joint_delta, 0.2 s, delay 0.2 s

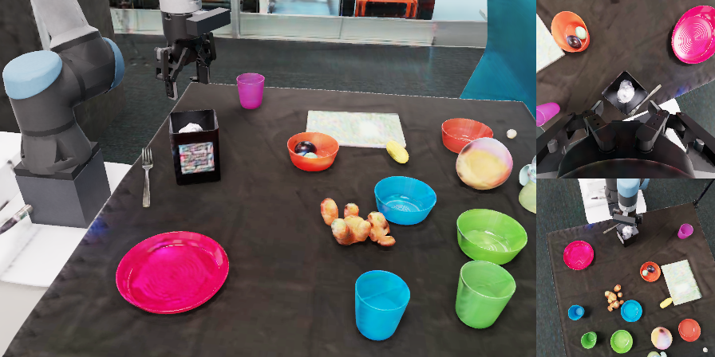R joints -204 -113 130 -107 -90 3, 334 -3 205, 0 0 -100, -45 -89 0, 85. Camera 616 -866 601, -12 81 -57, 99 14 0

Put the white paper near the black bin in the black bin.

done
